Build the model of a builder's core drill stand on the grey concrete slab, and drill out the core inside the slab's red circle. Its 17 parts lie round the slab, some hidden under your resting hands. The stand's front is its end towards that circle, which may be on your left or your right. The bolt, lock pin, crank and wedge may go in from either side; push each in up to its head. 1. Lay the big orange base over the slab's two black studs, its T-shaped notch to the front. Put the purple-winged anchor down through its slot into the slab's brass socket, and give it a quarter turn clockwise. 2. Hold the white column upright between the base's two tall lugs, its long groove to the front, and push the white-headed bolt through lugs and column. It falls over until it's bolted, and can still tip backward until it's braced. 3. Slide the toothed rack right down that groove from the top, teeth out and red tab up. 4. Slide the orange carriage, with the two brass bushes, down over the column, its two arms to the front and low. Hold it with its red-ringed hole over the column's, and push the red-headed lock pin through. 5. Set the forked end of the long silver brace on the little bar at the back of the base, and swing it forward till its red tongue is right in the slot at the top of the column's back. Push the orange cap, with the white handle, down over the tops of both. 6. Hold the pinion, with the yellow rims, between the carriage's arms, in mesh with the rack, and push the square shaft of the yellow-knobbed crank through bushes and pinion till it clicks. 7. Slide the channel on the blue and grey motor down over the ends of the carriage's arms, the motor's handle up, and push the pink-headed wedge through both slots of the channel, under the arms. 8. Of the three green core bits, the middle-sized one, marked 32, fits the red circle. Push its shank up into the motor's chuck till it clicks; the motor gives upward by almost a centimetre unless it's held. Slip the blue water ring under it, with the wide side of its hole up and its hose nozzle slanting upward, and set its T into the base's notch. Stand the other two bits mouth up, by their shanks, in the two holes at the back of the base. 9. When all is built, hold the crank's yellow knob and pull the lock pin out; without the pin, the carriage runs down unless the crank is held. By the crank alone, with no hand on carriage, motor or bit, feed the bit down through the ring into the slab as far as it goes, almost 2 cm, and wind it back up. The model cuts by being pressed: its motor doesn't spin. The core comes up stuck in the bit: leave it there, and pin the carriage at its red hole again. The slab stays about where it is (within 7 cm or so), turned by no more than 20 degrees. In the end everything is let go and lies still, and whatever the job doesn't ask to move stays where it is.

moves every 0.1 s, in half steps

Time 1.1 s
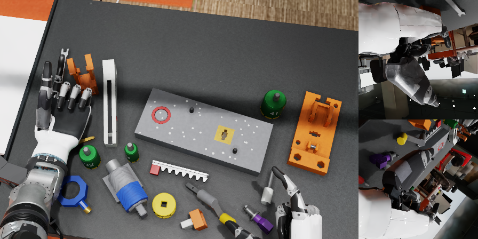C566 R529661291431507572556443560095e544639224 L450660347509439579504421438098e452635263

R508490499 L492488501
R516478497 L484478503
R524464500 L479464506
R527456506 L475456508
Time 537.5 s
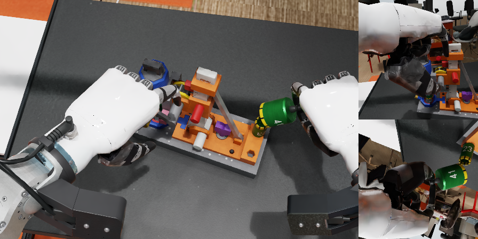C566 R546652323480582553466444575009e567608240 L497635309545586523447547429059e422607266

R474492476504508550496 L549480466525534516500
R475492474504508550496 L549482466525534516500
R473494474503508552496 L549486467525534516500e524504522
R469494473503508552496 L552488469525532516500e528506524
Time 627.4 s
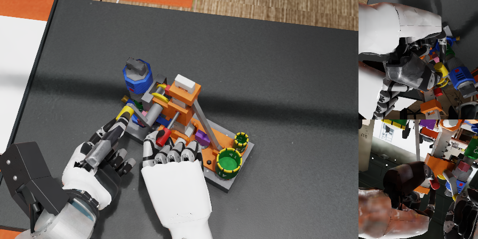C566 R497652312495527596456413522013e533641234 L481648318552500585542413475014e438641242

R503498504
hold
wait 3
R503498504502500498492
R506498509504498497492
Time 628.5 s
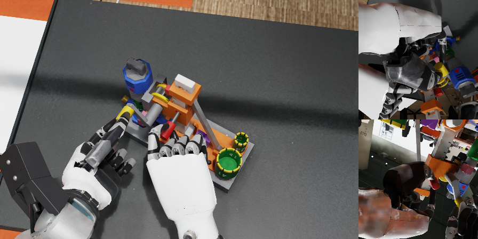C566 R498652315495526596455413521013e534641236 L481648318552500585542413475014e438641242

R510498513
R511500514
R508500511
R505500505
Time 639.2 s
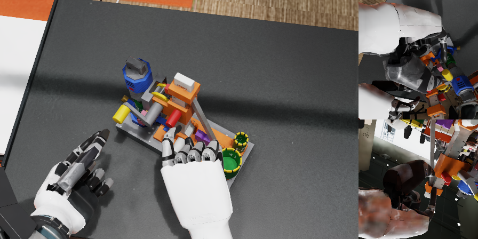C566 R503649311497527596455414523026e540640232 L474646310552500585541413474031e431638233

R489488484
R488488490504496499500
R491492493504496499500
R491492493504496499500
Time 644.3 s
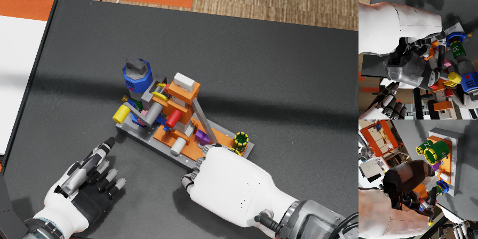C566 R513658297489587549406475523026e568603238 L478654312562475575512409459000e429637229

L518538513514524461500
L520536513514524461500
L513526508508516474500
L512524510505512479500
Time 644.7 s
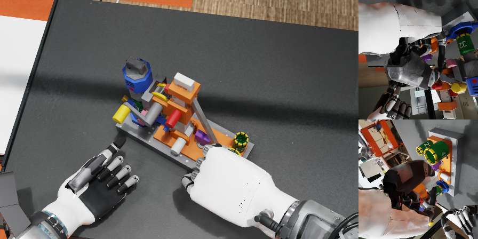C566 R513658297489587549406475523026e568603238 L481659314564458564490413453000e432638235

L512516512505510481500e525512526
L515516516505512481500e530514534
L506512509502508489500
L500506510
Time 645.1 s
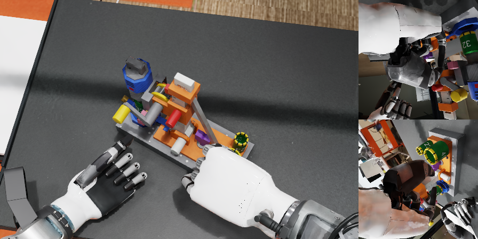C566 R513658297489587549406475523026e568603238 L483662316563451560479415452000e435640240

L504500512
L507494517
L507494519
L509496519
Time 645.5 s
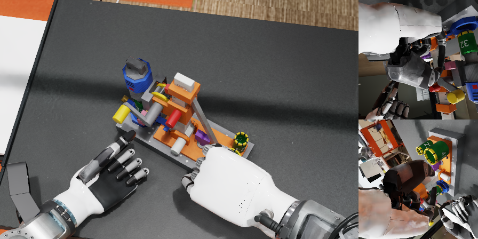C566 R513658297489587549406475523026e568603238 L484661318562450560479415452000e436640241

L506498513
L503498506
hold
L502496502
L502496502
L502496502
L502496502
L500496502
L500496502
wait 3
L501498506
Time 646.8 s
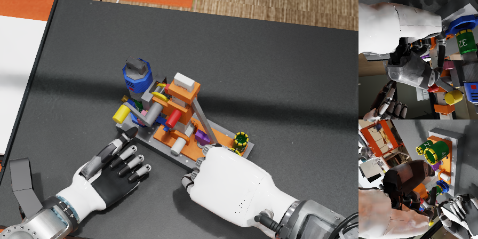C566 R513658297489587549406475523026e568603238 L485661319563450560478415452000e437640243

L503498508
L506500511
L506504509
L505506507
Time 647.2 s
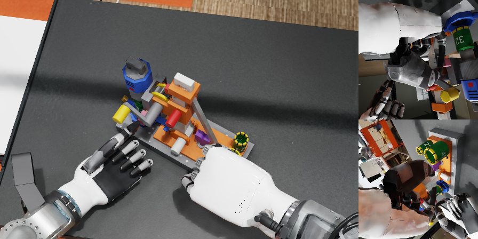C566 R513658297489587549406475523026e568603238 L486660321563450559479416451000e438640244

L503506506
L503506504
L505504503500500498500
L505502503
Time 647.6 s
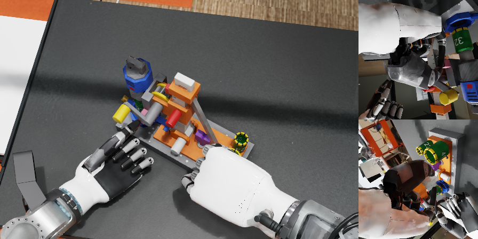C566 R513658297489587549406475523026e568603238 L486661322562450560479415451000e438640245

L505502505
L507500503
L507500505
L507500503
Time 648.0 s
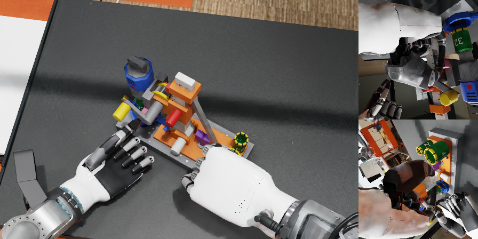C566 R513658297489587549406475523026e568603238 L486661323562449560478416451000e439640246

L507500503
L506502499
L504502497
L503502495
L503502493
L501502492
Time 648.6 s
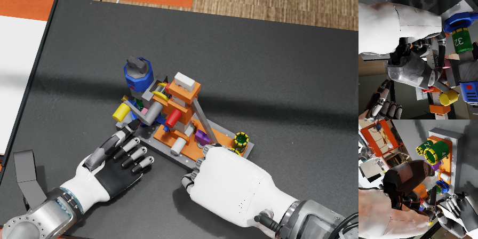C566 R513658297489587549406475523026e568603238 L486661322562449560478416451000e438640245

L501502492
L493502481
L485502470
L486500476
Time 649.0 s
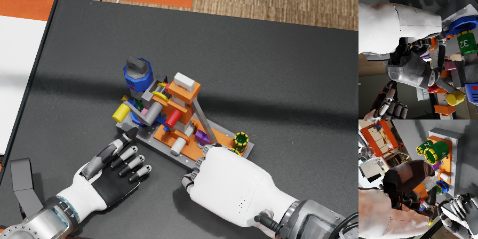C566 R513658297489587549406475523026e568603238 L485662319563450560478415452000e437640243

L483496483
L478496487
L473498486
L483498493
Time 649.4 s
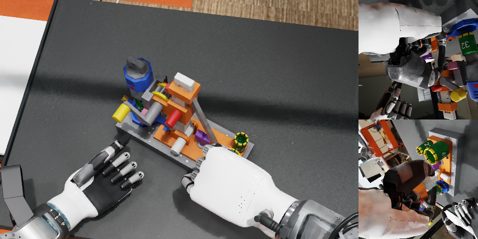C566 R513658297489587549406475523026e568603238 L482661316564450559479415451000e435640240

L485498494
L483498495
L479500493
L478498491e500502486
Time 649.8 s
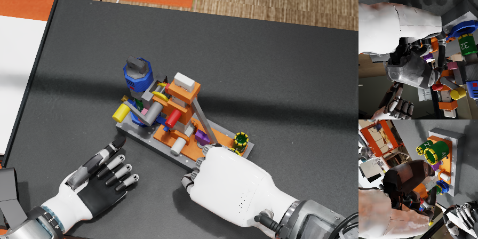C566 R513658297489587549406475523026e568603238 L480661315563450559478415451000e434639239

L478498491e499502484
L485500494
L491502497
L494502499
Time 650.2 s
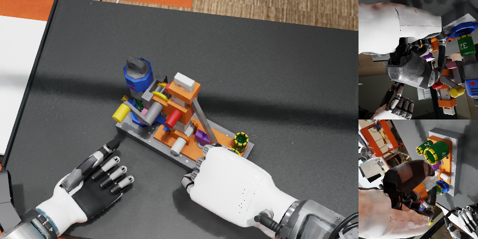C566 R513658297489587549406475523026e568603238 L478661314563449559478416451000e434639238

L496502499
L496502499
L496502499
hold
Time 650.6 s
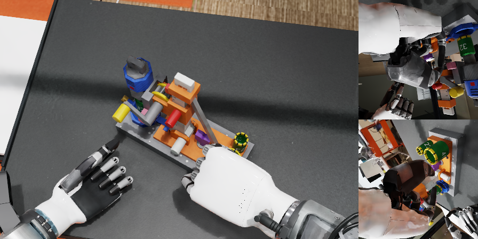C566 R513658297489587549406475523026e568602238 L478661314563450559478415451000e433639237

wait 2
R504496489500500500513 L490496500500500500540
R507492479500500500513 L480492499500500500540
R508490472500500502508 L473488498500500500529
R504490475 L476486500500500498510
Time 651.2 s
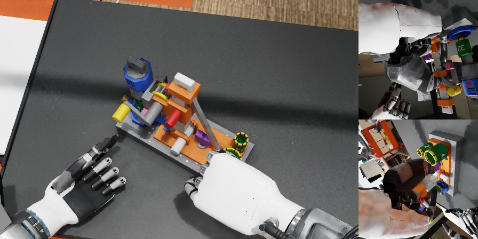C566 R514657294490587549406475524035e569600236 L474661314563450559479415452036e432638237

R505492479 L480488499500500498506
R502496488 L486492502
R502498488 L486492502
R504498485 L486492500
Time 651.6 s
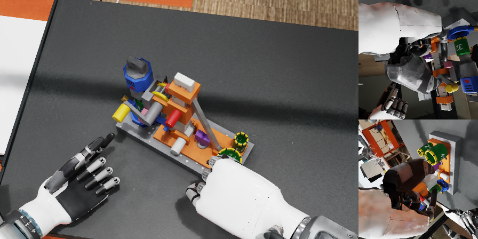C566 R515655292489586549406474524035e570599234 L472660313563450559479415452037e430637237

R507498481 L482492501
R505496481 L482490501
R504498487 L486492502e503502495
R501500492 L490496502e506504497
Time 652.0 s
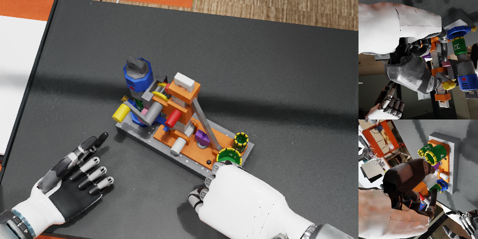C566 R515654290489586549406474524035e570597232 L470658313563450560478415452037e429637236

R501504496 L494498503
R501504496
R503504495
R503506495
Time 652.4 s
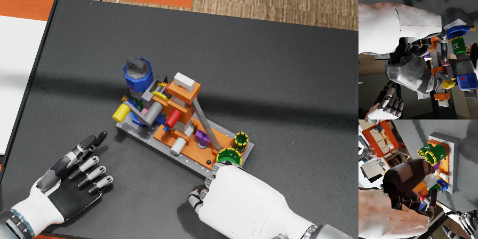C566 R515654290489586549406474524035e570597232 L470658314563450559478415452037e430637236

R501504496
hold
hold
hold
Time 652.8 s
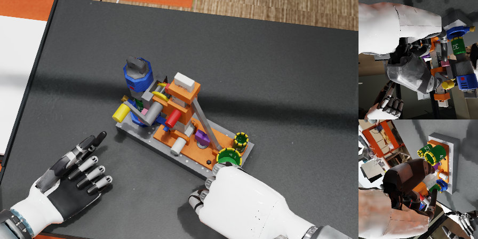C566 R515655290489586549406474524035e570597232 L470658314563450560478415452037e430637236

hold
hold
hold
hold
